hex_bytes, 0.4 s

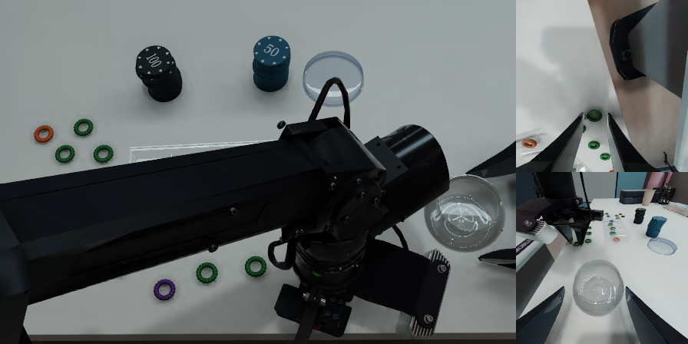R 174 656 281, -93 37 -1, 0 2 100, 87. L 16 672 212, -1 100 -1, -35 -1 -94, 35. Camera 685, -6 89 45, 100 7 0

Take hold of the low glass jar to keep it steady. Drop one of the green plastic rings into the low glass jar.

7DB8068817F180B8070008008008008008008009CD
